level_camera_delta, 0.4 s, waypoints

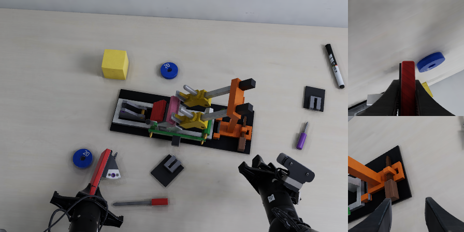R 211 869 261, -2 60 80, 81 47 -34, 34. L -197 902 203, -7 65 75, -88 -40 27, 14. Camera 951, 0 91 41, 100 0 0

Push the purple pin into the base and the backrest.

R602543538499510440501 L500499501500500500486
